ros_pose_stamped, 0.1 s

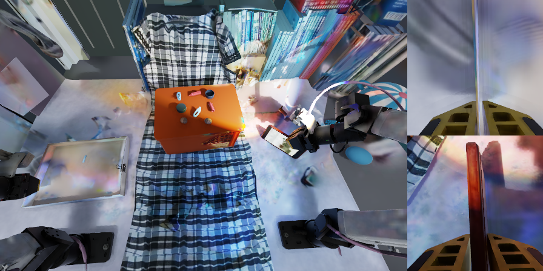R 287 -336 56, 29 48 -83, 71 -69 -15, 13. L 173 509 23, 23 -1 -97, 3 -100 2, 3. Camera 48 -1 561, 47 -5 -88, -5 -100 3
right_pose: {position: {x: 0.2873, y: -0.3359, z: 0.0555}, orientation: {x: -0.888, y: -0.353, z: -0.234, w: 0.179}}
right_gripper: {position: 0.0132}
left_pose: {position: {x: 0.1735, y: 0.5090, z: 0.0228}, orientation: {x: 0.993, y: 0.018, z: 0.118, w: 0.010}}
left_gripper: {position: 0.0034}

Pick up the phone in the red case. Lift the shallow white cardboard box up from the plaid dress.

right_pose: {position: {x: 0.2848, y: -0.3359, z: 0.0743}, orientation: {x: -0.888, y: -0.352, z: -0.233, w: 0.179}}
right_gripper: {position: 0.0003}
left_pose: {position: {x: 0.1735, y: 0.5037, z: 0.0452}, orientation: {x: 0.993, y: 0.003, z: 0.117, w: 0.013}}
left_gripper: {position: 0.0000}
